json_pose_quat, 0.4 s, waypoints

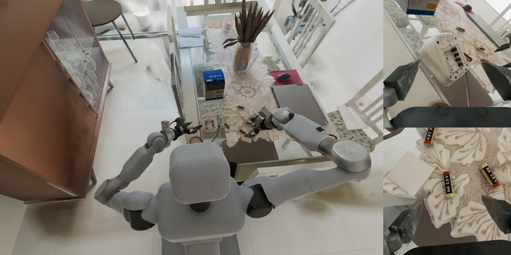R 457 -366 51, 30 29 -91, 70 -71 1, 88. L 511 -44 106, 53 -76 -37, -60 -65 47, 88. Camera -155 23 1143, 53 -3 -85, -9 -100 -3
{"right": {"position": [0.457, -0.366, 0.051], "rotation": [0.080, -0.902, -0.372, -0.202], "gripper": 0.088}, "left": {"position": [0.511, -0.044, 0.106], "rotation": [0.381, 0.809, -0.179, 0.410], "gripper": 0.088}}

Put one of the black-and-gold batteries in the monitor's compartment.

{"right": {"position": [0.459, -0.360, 0.031], "rotation": [0.087, -0.898, -0.382, -0.202], "gripper": 0.038}, "left": {"position": [0.519, -0.064, 0.095], "rotation": [0.380, 0.809, -0.174, 0.413], "gripper": 0.040}}
